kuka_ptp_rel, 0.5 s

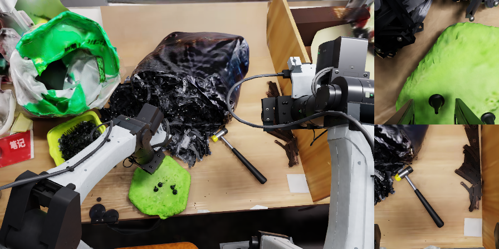R joints -13 78 99 -84 -6 -11, 278 -272 305, 46 -1 -89, -2 -100 0, 98. L joints -27 100 68 -56 2 10, 278 74 56, 2 -4 -100, -60 -80 2, 36. Camera 15 -33 774, 48 -3 -88, -8 -100 -2

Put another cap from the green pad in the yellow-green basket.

L: PTP_REL {A1 0.07, A2 0.13, A3 0.06, A4 -0.28, A5 0.15, A6 0.17}
L: GRIP(35.7)
